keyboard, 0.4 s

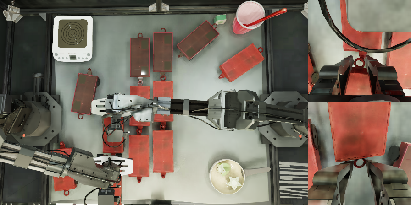R -172 808 41, -28 96 -1, -96 -28 -1, 20. L -172 781 -138, -14 99 1, 99 14 1, 21. Camera 850, -3 100 7, 100 3 0

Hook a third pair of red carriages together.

R> d1 f1 x20 L> a1 w1 x21
